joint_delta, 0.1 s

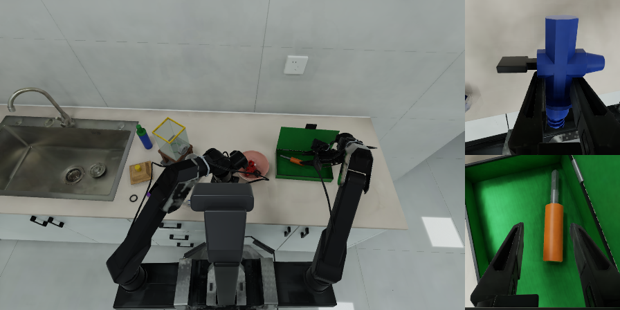R joints -19 132 -100 43 55 -84, 451 -339 70, 30 74 -60, 93 -36 1, 37. L joints -51 132 -115 59 8 -36, 296 4 84, 8 -8 -99, -24 -97 6, 20. Camera -95 -14 981, 52 -1 -85, 0 -100 1

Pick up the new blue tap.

R516461547494507443500 L502464563441495575480
